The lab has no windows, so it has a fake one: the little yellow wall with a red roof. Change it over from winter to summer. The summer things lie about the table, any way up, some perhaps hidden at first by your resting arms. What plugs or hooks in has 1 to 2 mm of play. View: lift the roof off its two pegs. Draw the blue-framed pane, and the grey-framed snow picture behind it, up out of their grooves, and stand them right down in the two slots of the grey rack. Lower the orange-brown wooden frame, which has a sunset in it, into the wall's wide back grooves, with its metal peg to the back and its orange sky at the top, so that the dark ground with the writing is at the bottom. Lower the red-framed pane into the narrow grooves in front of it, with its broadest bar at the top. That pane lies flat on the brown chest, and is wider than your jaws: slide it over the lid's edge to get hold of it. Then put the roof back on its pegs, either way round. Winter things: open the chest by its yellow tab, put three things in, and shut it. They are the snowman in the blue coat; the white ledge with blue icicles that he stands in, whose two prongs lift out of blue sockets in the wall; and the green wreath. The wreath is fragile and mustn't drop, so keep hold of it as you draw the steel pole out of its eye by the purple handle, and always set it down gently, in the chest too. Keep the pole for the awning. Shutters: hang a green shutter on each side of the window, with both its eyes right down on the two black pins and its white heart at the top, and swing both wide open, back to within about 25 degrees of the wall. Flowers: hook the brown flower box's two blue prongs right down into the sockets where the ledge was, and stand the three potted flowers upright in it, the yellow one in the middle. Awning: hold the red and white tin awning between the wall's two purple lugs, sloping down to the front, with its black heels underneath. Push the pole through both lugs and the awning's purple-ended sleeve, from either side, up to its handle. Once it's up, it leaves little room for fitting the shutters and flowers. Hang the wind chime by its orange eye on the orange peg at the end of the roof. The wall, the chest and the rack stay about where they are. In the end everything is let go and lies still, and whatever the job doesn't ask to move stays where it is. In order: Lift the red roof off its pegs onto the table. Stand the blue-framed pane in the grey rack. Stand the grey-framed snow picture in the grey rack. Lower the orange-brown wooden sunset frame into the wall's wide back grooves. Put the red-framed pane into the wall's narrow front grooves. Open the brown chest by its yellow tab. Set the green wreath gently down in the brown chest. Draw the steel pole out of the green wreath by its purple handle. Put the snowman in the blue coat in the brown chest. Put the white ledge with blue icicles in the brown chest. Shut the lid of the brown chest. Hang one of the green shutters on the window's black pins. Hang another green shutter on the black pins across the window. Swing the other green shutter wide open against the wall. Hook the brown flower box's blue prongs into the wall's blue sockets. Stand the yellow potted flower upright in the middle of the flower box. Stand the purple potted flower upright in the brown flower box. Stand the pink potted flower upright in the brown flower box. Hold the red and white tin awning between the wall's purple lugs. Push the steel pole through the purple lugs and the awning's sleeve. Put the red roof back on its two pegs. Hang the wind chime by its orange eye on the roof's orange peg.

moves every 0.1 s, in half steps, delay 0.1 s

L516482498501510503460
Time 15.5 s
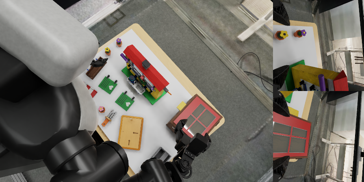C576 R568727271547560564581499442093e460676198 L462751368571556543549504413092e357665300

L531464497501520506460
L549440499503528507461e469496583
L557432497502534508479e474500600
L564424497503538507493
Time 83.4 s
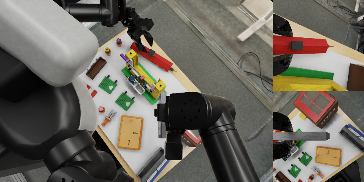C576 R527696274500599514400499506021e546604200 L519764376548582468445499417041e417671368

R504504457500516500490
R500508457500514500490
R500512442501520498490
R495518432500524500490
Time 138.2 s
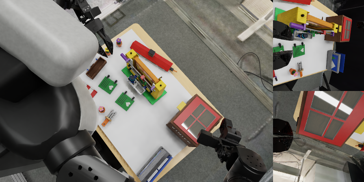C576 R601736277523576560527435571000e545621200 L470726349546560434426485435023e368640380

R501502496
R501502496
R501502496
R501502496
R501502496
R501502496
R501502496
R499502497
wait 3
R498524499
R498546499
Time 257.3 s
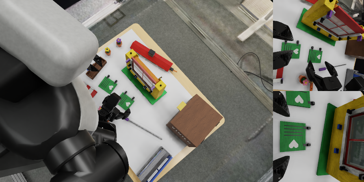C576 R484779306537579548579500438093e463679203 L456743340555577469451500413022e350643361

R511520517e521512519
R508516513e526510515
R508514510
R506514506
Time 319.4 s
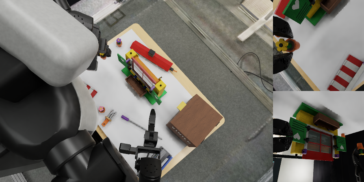C576 R521742290511534593504406534000e520648181 L459748357502599510401500516035e412633394

L552506443498522499500
L549510458501516498500
L550512461501514498500
L555518457500516500500
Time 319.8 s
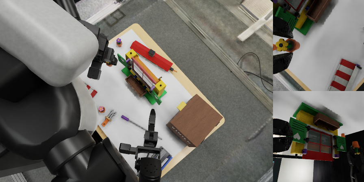C576 R521742290511534593504406534000e520648181 L469750348504599510404501528035e423636391

L562520457500516500500
L541510472501510498500
L539510471501510498500
L549518463500514500500
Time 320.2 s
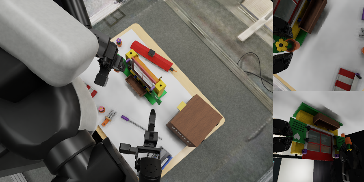C576 R521742290511534593504406534000e520648181 L478754342505599511407501536035e433639387

L560518456498518499500
L538510472498510499500
L538510472500510500500
L545516465500512500500
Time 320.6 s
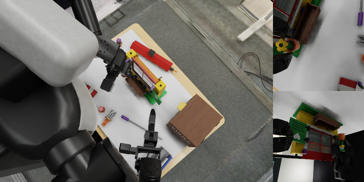C576 R521742290511534593504406534000e520648181 L487757336506599510411501545035e441642382

L550514464501512498500e533520469
L539512471501510498500
L522506478
L518504483498504499500
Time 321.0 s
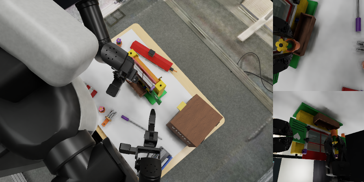C576 R521742290511534593504406534000e520648181 L494759331507599510414501551035e447644377

L521504483500506500500
L521504483
L517504482498504499500
L513504484498504499500
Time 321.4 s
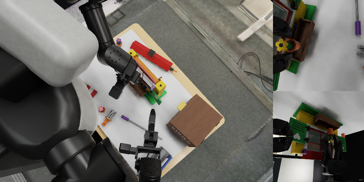C576 R521742290511534593504406534000e520648181 L498760329508599510416501554035e449645375

L513502487500504500500
L514502486
L513502487500504500500e498516492
L508502488e491516496
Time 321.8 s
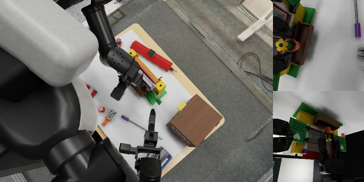C576 R521742290511534593504406534000e520648181 L501761327508599510417501556035e451646373

L503502492
L502500497
hold
hold
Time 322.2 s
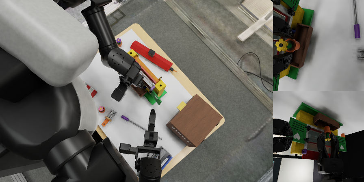C576 R521742290511534593504406534000e520648181 L501761326508599510417501556035e450648372

hold
L498508499
L498518499501500498500
L498524499
L497524498
L498520499
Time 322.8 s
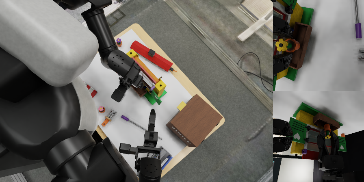C576 R521742290511534593504406534000e520648181 L501765327509599510417501556035e449650371

L499516497e489520495
L499516497e486520496
L497516498
L500510500
